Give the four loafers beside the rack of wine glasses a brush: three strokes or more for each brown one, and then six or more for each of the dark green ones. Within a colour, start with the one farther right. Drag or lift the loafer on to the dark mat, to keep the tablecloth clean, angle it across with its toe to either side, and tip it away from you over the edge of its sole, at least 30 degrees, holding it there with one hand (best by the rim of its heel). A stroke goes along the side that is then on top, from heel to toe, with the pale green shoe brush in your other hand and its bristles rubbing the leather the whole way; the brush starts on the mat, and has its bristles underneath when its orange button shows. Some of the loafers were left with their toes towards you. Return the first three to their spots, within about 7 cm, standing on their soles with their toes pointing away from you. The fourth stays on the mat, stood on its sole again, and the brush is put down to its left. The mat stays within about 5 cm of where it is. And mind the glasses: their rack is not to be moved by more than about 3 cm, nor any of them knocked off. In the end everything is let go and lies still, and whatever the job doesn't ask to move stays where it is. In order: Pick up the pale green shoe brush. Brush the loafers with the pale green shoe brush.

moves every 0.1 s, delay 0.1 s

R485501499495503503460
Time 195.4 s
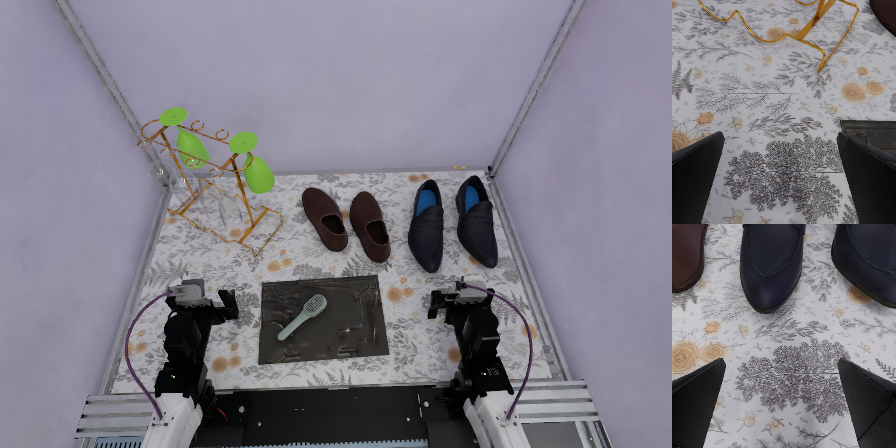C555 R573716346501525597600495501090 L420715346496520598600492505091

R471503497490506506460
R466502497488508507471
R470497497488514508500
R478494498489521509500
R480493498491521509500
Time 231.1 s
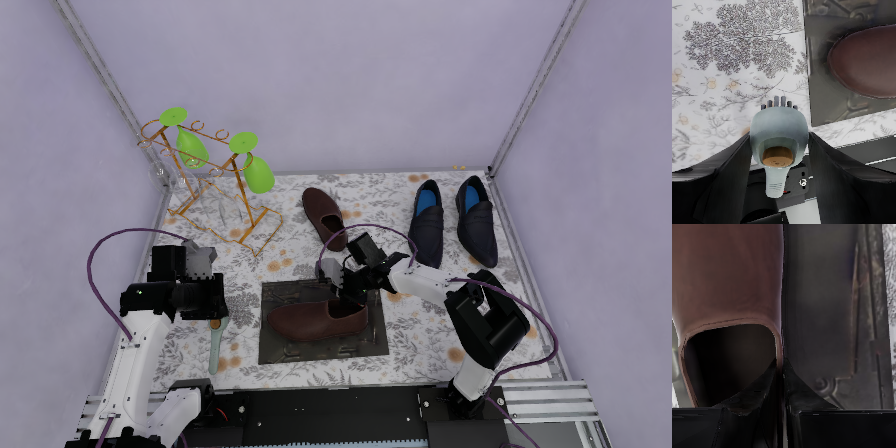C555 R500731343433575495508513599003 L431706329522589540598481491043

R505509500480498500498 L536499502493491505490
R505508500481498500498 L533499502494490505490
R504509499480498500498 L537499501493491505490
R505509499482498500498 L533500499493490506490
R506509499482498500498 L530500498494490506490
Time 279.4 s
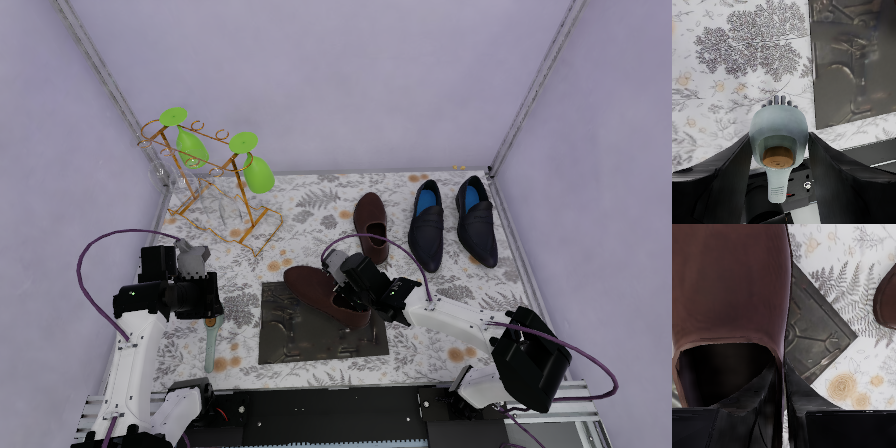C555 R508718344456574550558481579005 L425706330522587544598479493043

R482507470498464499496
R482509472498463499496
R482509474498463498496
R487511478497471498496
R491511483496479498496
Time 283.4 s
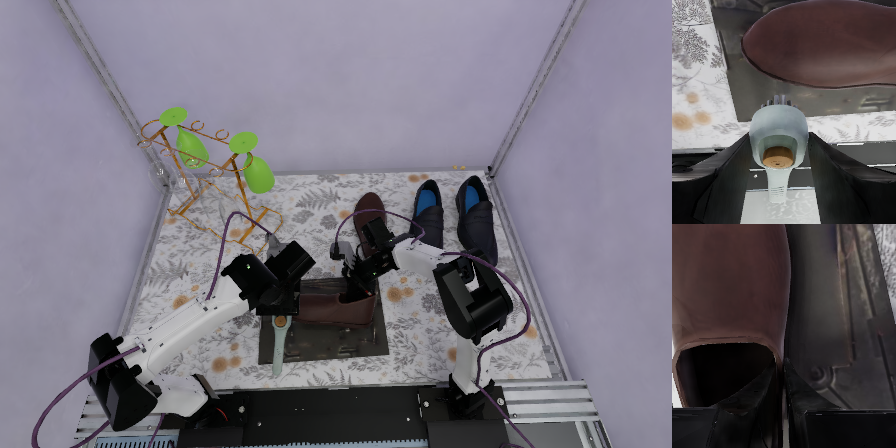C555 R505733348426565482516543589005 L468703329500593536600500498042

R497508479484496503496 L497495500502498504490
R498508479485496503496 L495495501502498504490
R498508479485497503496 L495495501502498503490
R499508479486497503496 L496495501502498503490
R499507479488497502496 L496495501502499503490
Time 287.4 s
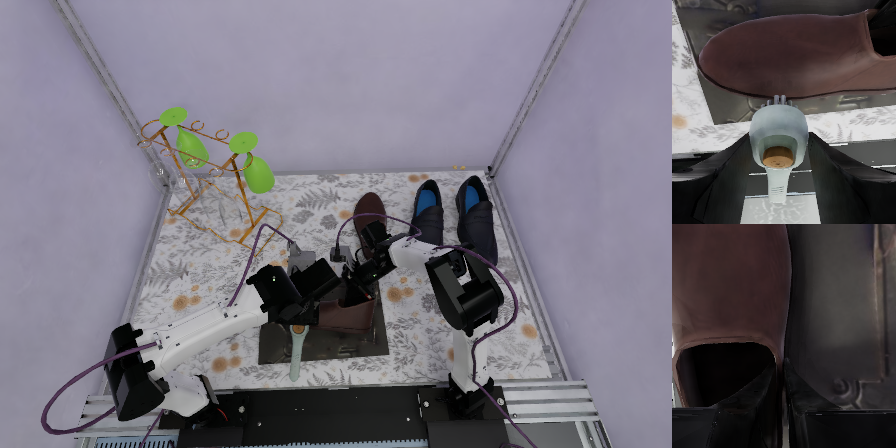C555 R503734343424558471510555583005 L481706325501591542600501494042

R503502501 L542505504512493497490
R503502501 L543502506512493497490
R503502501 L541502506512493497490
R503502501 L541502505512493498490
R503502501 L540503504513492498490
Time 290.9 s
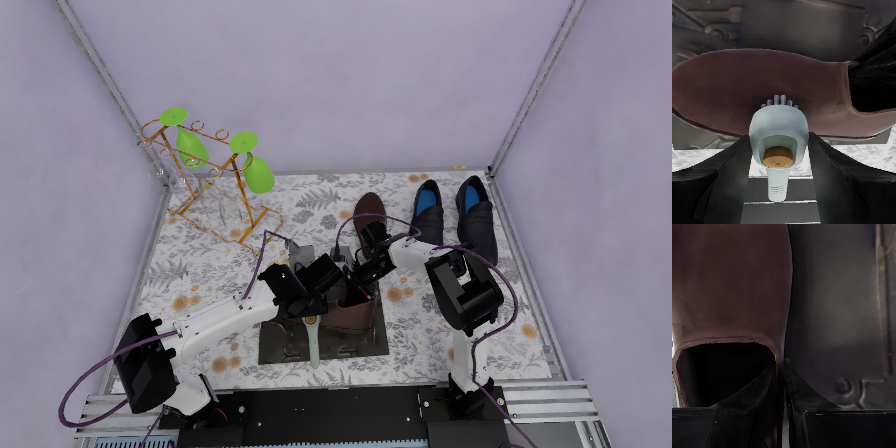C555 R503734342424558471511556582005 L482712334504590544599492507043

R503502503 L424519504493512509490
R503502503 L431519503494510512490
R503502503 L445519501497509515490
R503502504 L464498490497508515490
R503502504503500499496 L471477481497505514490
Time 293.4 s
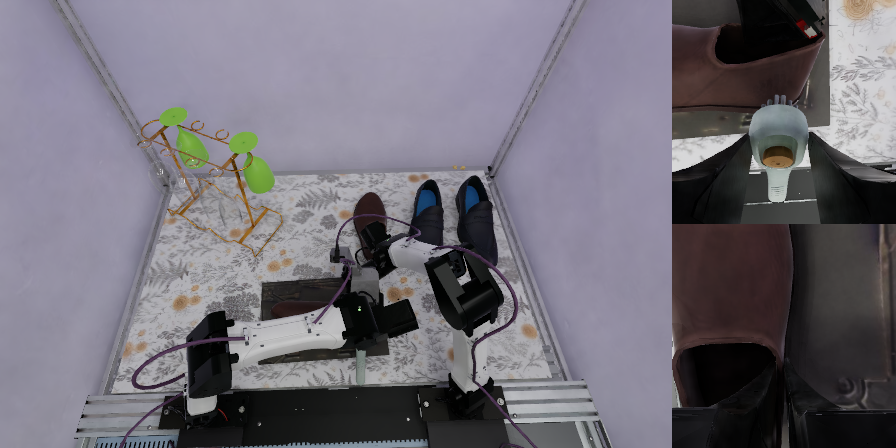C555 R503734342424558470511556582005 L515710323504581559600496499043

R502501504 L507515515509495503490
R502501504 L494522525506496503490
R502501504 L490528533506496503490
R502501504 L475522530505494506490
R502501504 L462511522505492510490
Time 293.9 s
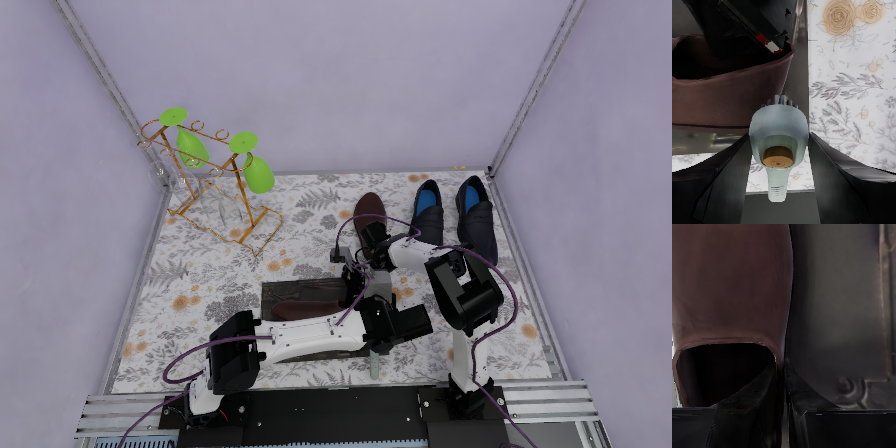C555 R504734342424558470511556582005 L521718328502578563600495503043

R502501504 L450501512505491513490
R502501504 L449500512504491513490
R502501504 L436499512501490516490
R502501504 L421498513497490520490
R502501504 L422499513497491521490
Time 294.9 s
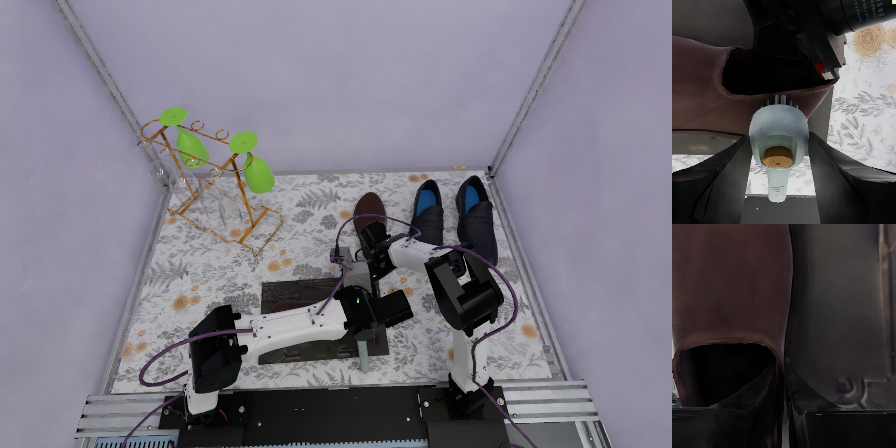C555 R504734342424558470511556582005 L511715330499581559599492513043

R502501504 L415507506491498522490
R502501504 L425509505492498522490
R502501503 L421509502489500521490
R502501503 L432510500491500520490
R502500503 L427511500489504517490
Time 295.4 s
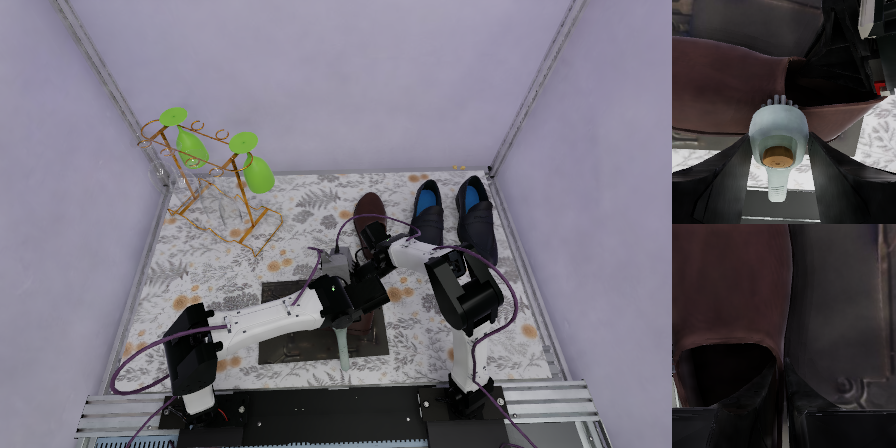C555 R504734342424558470511556582005 L497713332496585552599496514043

R501500504 L422512502489506514490
R501500504 L417512503488509511490
R501500503 L426511502490508513490
R502500503 L437515501493507517490
R502501503 L438519501494509517490
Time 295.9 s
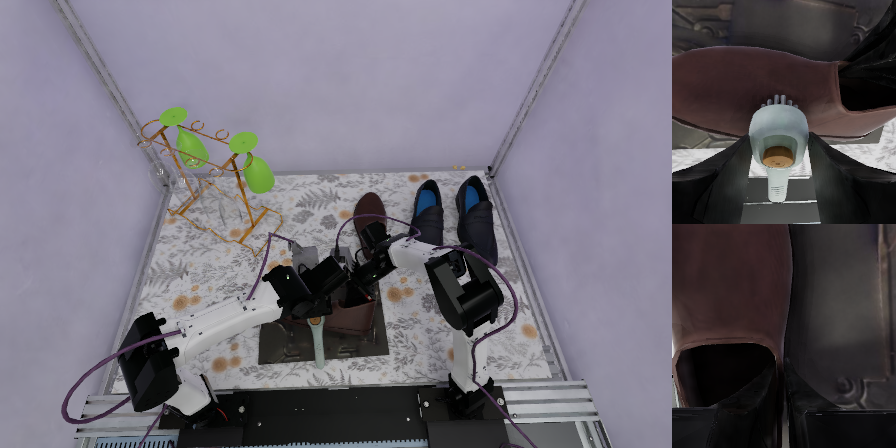C555 R504734342424558470511556582005 L483711334504589545599491509043

R501500503 L433521501493511513490
R501500504 L426519503493512510490
R501500504 L427520503494510513490
R502501503 L444500494496509515490
R502501504 L461479483497507516490
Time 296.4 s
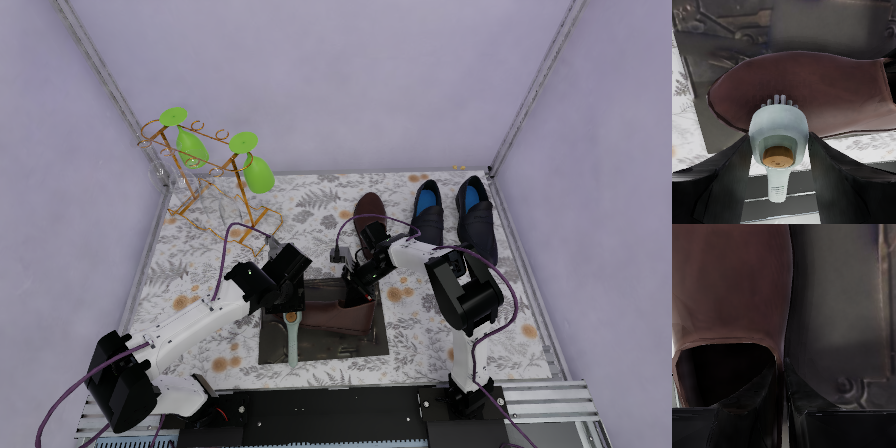C555 R504734342424558470511556582005 L469712335511591540599488500043

R501501504 L470479483498505514490
R501500504 L479480487500502509490
R502501504 L484491491500501506490
R502501504 L486498492499501506490
R501501504 L489499495500501504490
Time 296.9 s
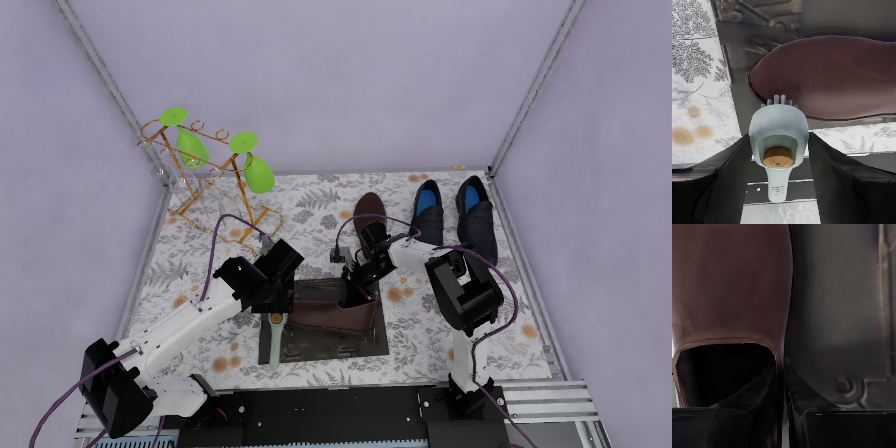C555 R504734342424558470511556582005 L463707332503593537600498498043

R501501504 L491498497501501503490
R502501503 L493498498
R501501504 L495498498
R501501504 L497500499
R501500504 L498502499
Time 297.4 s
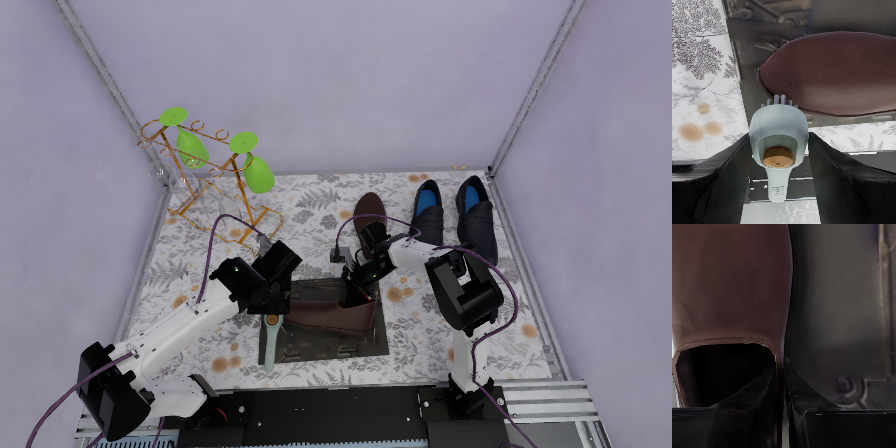C555 R504734342424558470511556582005 L461706331501592538600500497043

R501501504 L500503499
R501501504 L500503499
R501501504 L500502499
R501501504 L500503499
R501501504 L500502499
R501501504 L500502500
R501501504
R501501504
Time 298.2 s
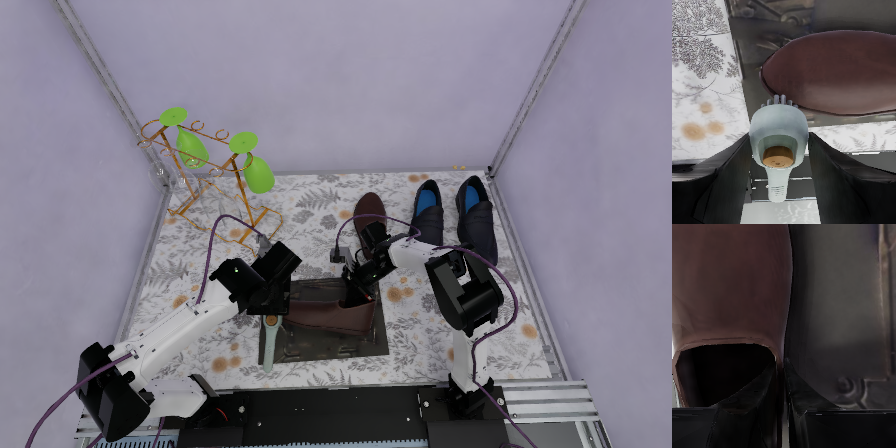C555 R504734342424558470511556582005 L461706331501593538600500497043

R501501504 L515500497501500500490
R501501504 L530499494503501500490
R501501504 L543498492505501499490
R501501504 L537497498504498498490
R501501504 L537494501506494497490
R501501504 L539493502508493496490
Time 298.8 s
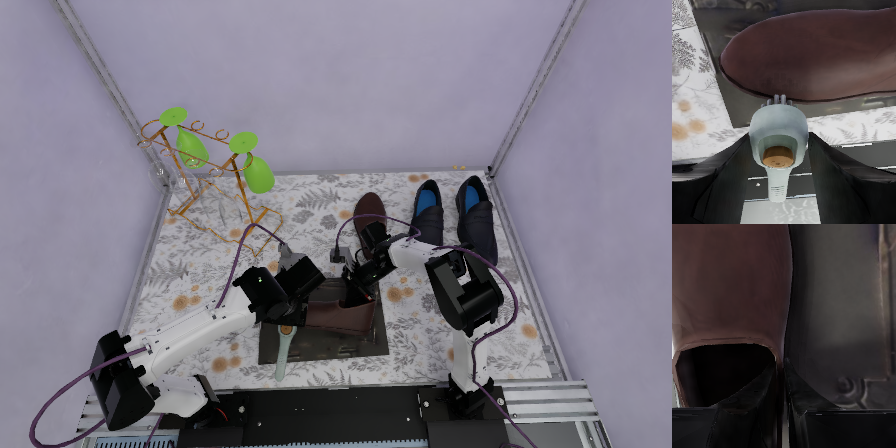C555 R504734342425559470511556582005 L472708326502592539599502490043

R501500504 L547493500509493496490
R501501504 L539494499507494497490
R501501504 L539496503508493496490
R501501504 L540498505509492496490
R501500504 L546499505510492496490
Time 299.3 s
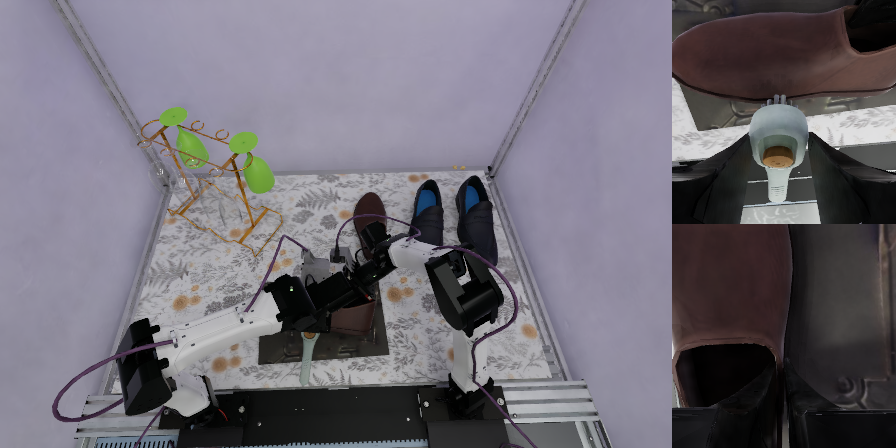C555 R504734342425559470511556582005 L485708324502589545600502491043

R501500504 L539499505509494496490
R501500504 L540499504509494496490
R501501504 L541498504510493495490
R501500504 L549497504511493495490
R501501504 L538499503509494496490
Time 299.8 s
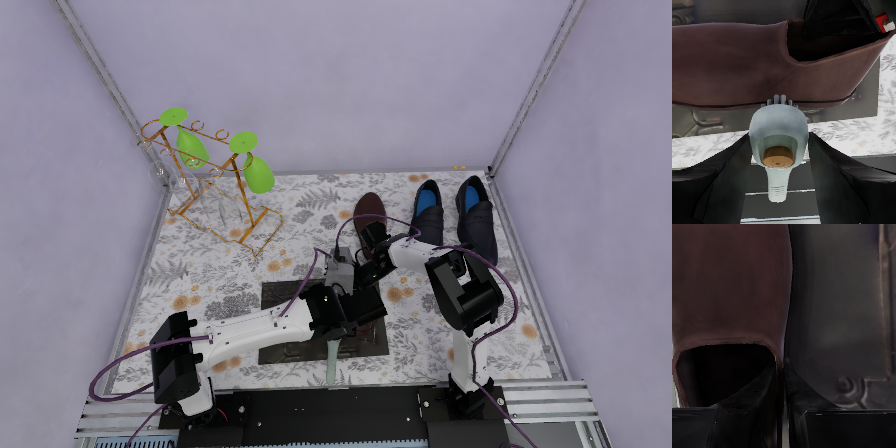C555 R504734342425559470511556582005 L502709323502584554600501495043

R501501504 L537502503509494497490
R501501504 L536501506510493497490
R501500504 L545501509512492496490
R501500504 L534502508510493497490
R501501504 L519513514507495499490
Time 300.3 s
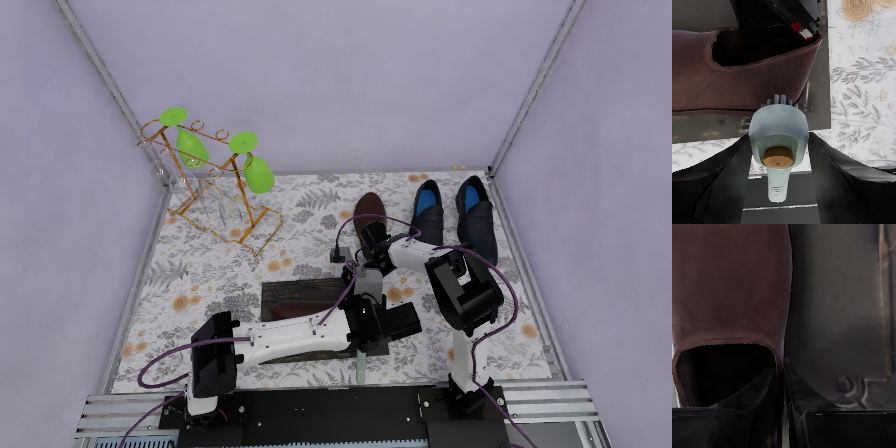C555 R504734342425559470511556582005 L516711323503580560600499497043

R501501504 L505520525505496499490
R501501504 L503526534505496499490
R501501504 L486521531504493503490
R501500504 L473510523504492506490
R501500504 L460500514504491509490
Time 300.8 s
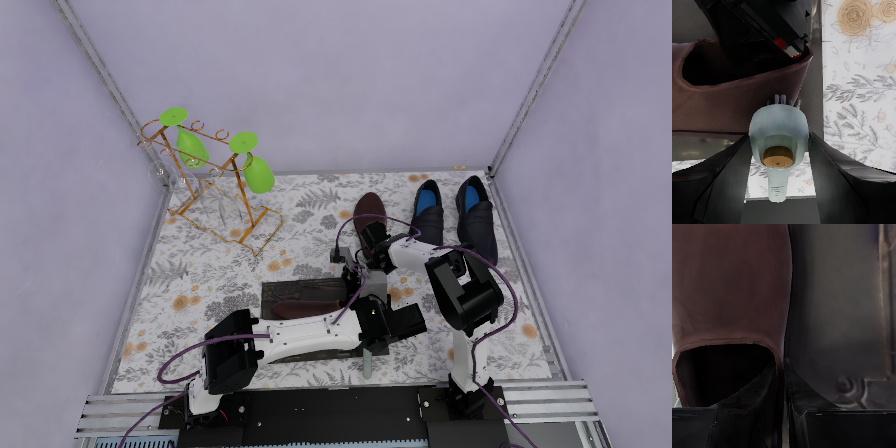C555 R504734342425559470511556582005 L518718327501578563600499500043

R501500504 L459499514504490509490
R501500504 L447499515500489513490
R501500504 L434499517497489516490
R501500504 L421499517494488519490
R501500504 L426500516495489520490
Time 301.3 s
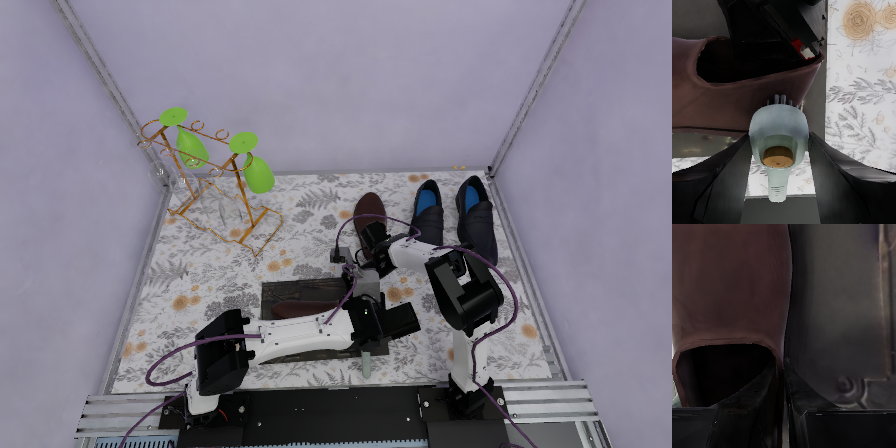C555 R504734342425559470511556582005 L513716327501579561600494506043

R501500504 L435503514496491520490
R501500504 L436506509493495519490
R501500504 L428506507489497517490
R501500504 L416505506485498517490
R501500504 L427506506487498517490
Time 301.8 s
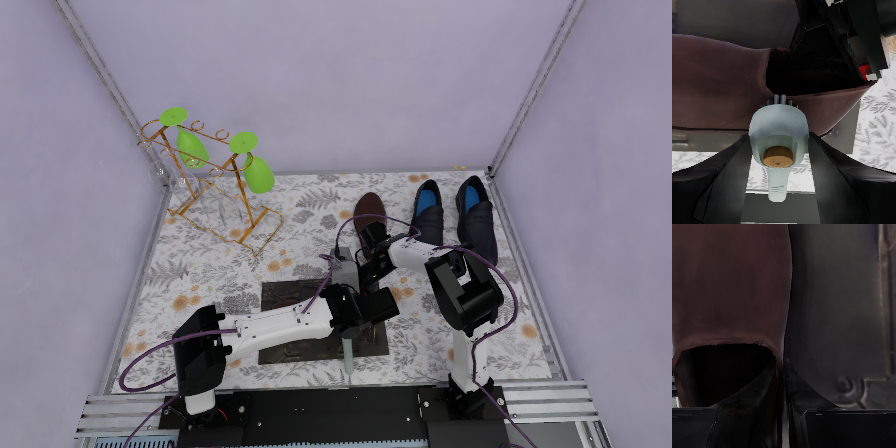C555 R504734342425559470511556582005 L499714330496584555599497512043

R501500504 L443508502490500517490
R501500504 L446511500490505515490
R501500503 L439511501489508511490
R501500504 L426511503486510509490
R501500504 L429512503488508513490
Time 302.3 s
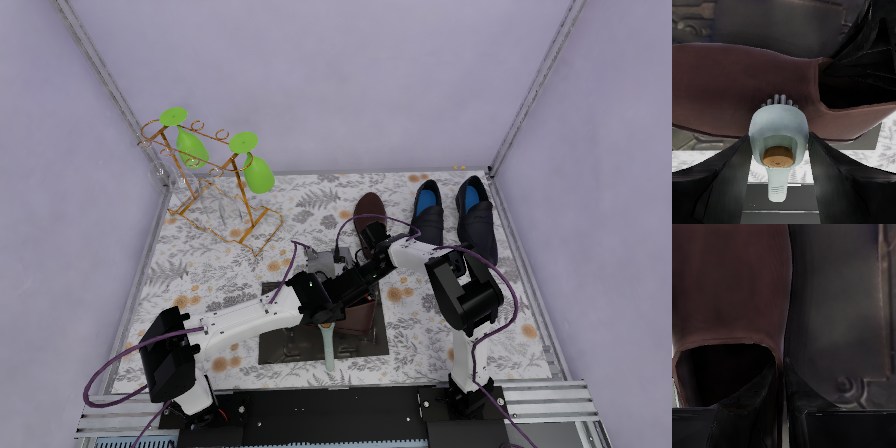C555 R504734342425559471511556582005 L489712332504588548599491508043

R501500504 L427516506490510515490
R501500504 L429519506491512514490
R501500504 L428519508491514510490
R501500504 L432518506493512513490
R501500504 L447498497495509516490
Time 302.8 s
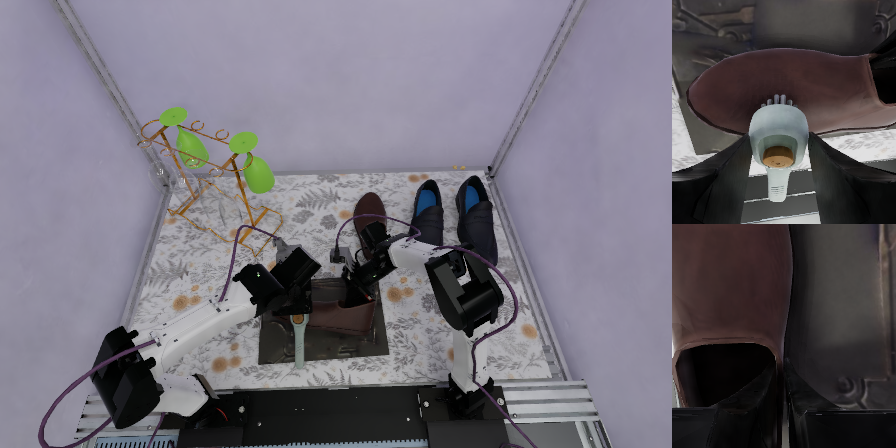C555 R504734342425559470511556582005 L471712334513591540599486499043

R501501504 L464477487497507516490
R501501504 L488475482499504514490
R501501504 L512478483503502508490
R501501504 L533485486506500503490
R501501504 L529493492505497501490
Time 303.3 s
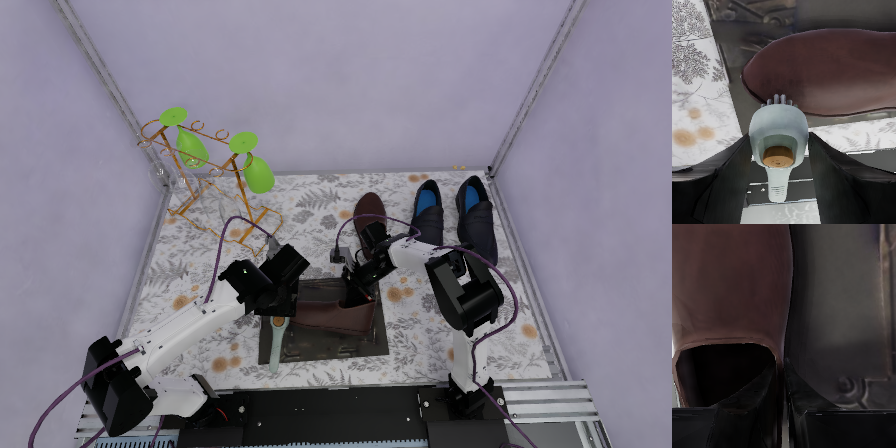C555 R504734342425559470511556582005 L469707328505592539599500489043

R501500504 L531496497505493500490
R501500504 L534496499506492499490
R501500504 L542494497508492498490
R501501504 L536495498507493497490
R501500504 L535497501507492497490
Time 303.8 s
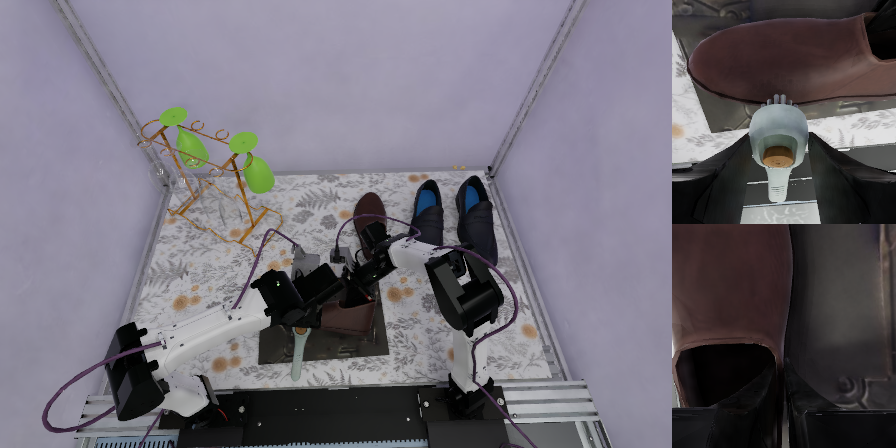C555 R504734342425559470511556582005 L483707324503590544599502489043

R501501504 L537499503508492497490
R501500504 L545499505510492497490
R501501504 L538500503508494497490
R501500504 L538500503509494497490
R501500504 L540498504510493496490
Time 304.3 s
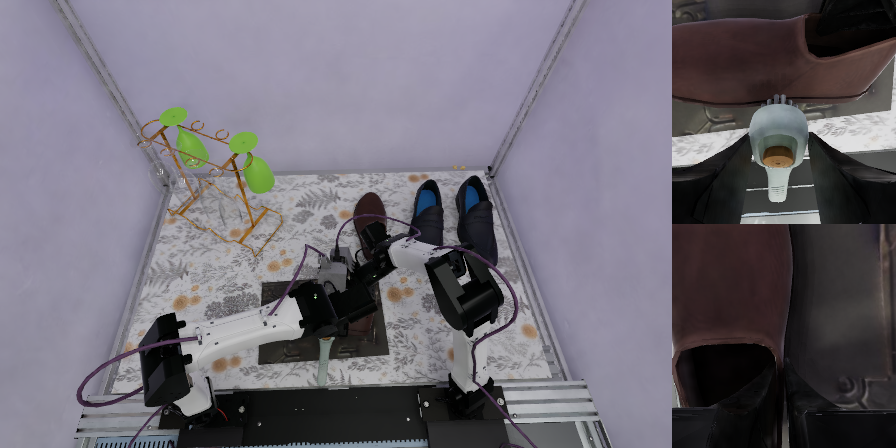C555 R504734342425559470511556582005 L495709323502587549600502492043

R501500505 L548497504511492495490
R501500504 L538498503509494496490
R501500504 L536501503509494497490
R501500504 L535501506510493497490
R501501504 L544501509512493497490
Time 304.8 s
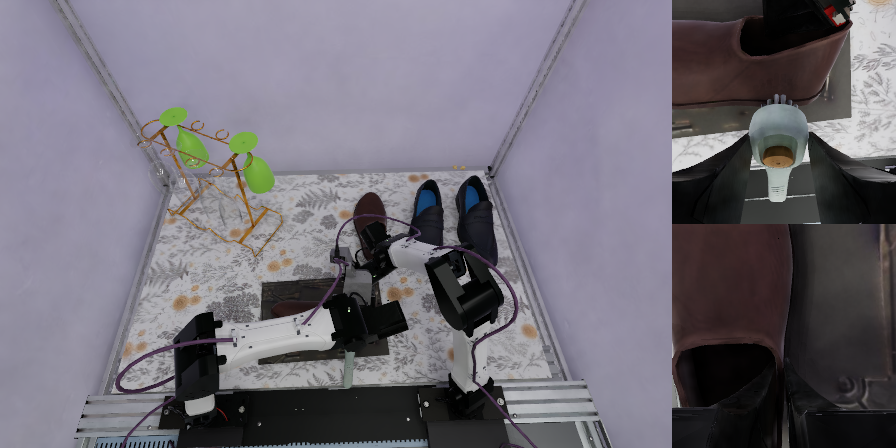C555 R504734342425559470511556582005 L511710322503582558600500496043

R501501504 L534502508510494498490
R501500504 L519513514507495499490
R501500505 L505521525505495499490
R501500505 L502526534504495498490
R501500504 L486521531504493502490
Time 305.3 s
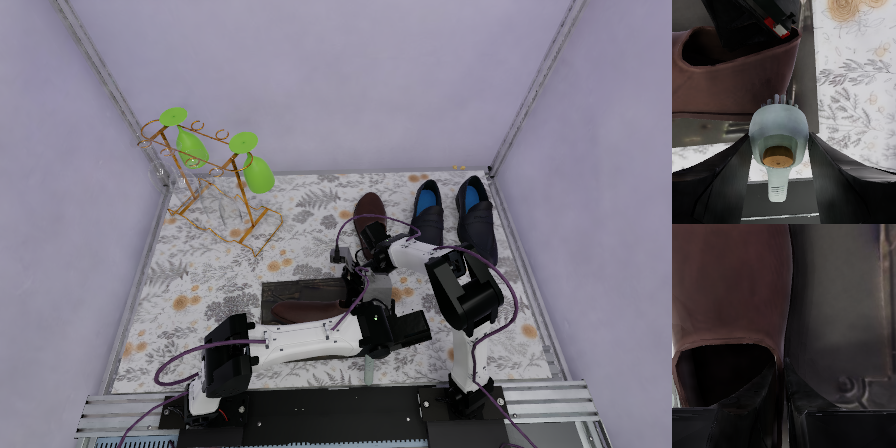C555 R504734342425559470511556582005 L519716325502578562600498499043

R501500504 L473510522504492506490
R501500504 L460500514504491509490
R501500504 L460500514504491510490
R501500504 L447499515500489513490
R501500504 L434499517497489517490
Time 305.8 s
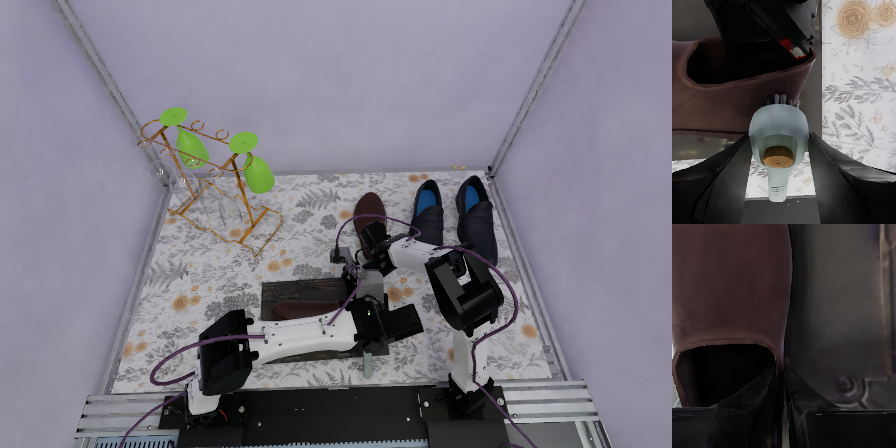C555 R504734342425559470511556582005 L517717327502578563600495503043

R501500504 L421499517494488519490
R501500504 L425500516494489520490
R501500504 L433503514496491521490
R501500504 L433506509493495520490
R501500504 L427507507490497518490
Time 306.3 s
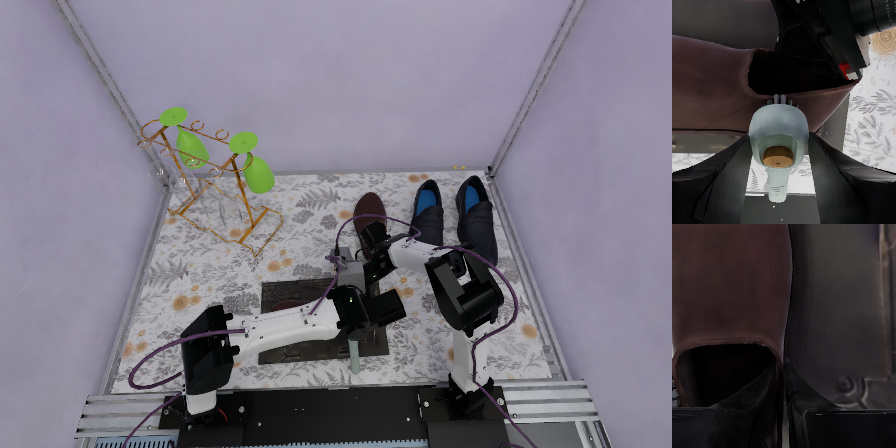C555 R504734342425559470511556582005 L507715329497581559599496510043

R501500504 L415506506485498517490
R501500504 L427506506487498517490
R501500504 L443508502490500517490
R501500504 L447511500490505515490
R501500504 L439511501488508511490
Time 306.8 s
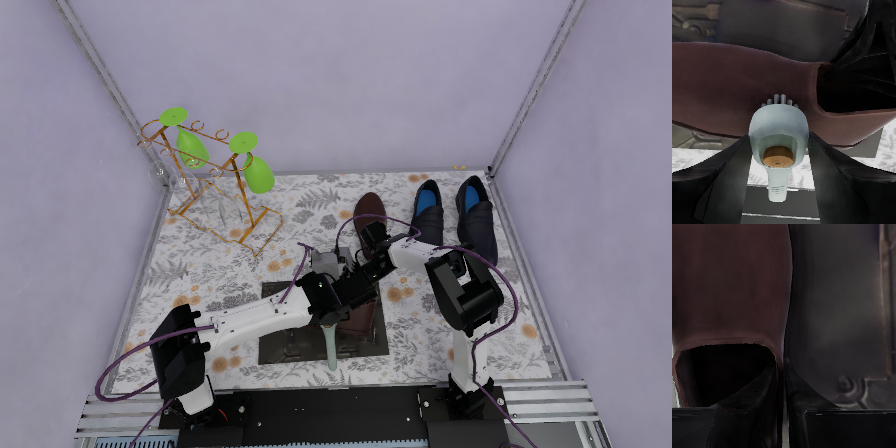C555 R504734342425559470511556582005 L493713332495585552599499512043

R501500504 L426511503486510509490
R501500504 L429512503488508513490
R501500504 L427516505490510515490
R501500504 L429520506491512514490
R501500504 L431519507491513511490
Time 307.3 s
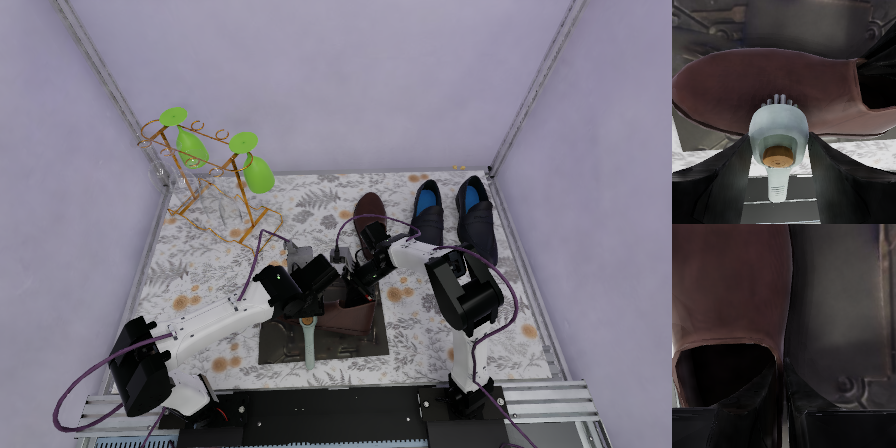C555 R504734342425559470511556582005 L480712333507590544599490504043

R501500504 L432518506493512513490
R501500504 L445498497495509516490
R501500504 L461477488497507516490
R501500504 L471476487498505514490
R501500505 L482478491499502509490
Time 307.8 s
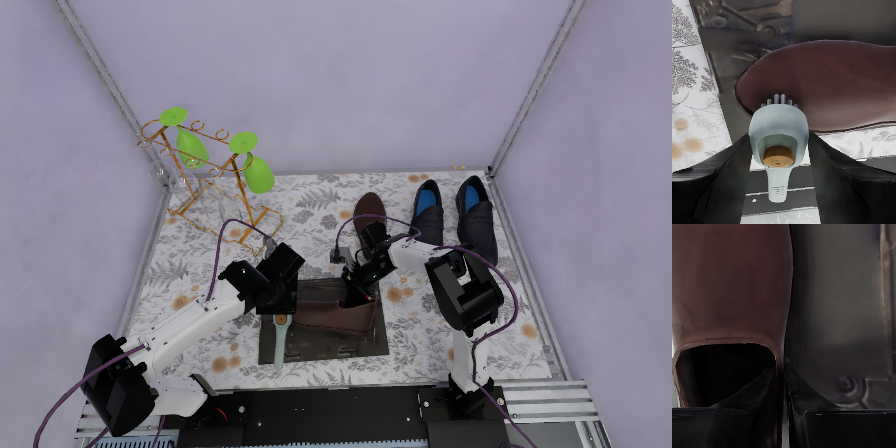C555 R504734342425559470511556582005 L464710332504593536600498495043

R501501505 L491486497501501504490
R501500505 L495491499
R501500505 L498492501
R501501504 L501492502
R501500504 L502492503
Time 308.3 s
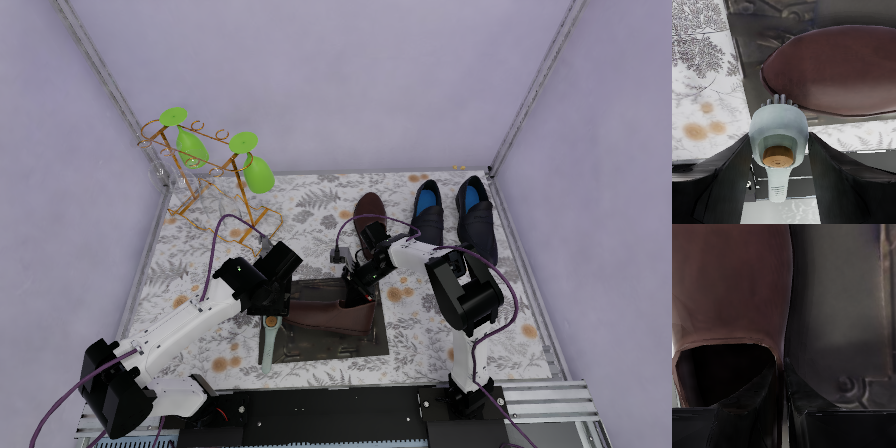C555 R504734342425559470511556582005 L461708331500594535600502494043

R501500504 L502494503
R501500505 L501497501
R501500505
R501500505
R501500505
R501500504
R501491503507501498496 L487495500501500497490
R500481501513502497496 L473490500501500494490
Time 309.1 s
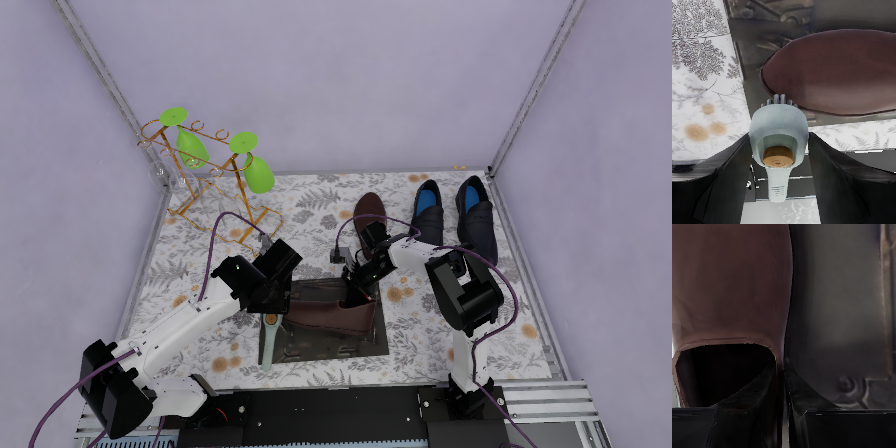C555 R504734342425559470511556582005 L461706331501593537600501494043

R500476502516502496496 L468489499501501494490
R499468505518505496496 L461496497500501493490
R497462509518509497496 L462505494498503493490
R495460512516510500496 L467512493496504494490
R493454515518513502496 L468512495498505492490
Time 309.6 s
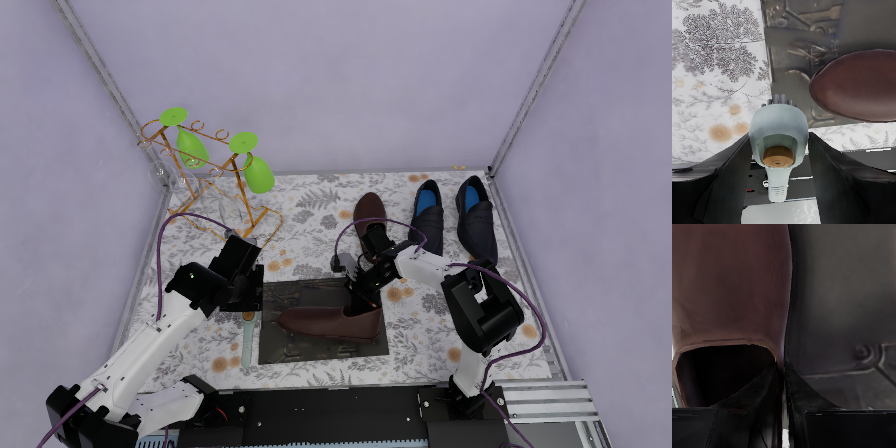C555 R510731336435574481521541589005 L444701331506590543600494499043

R487449519519513505496 L470512497499507491490
R481447521520512509496 L473514498499507491490
R477445523521511511496 L475512501501507490490
R474445524521510513496 L481511502501509489490
R472447524520509514496 L482511503502508489490
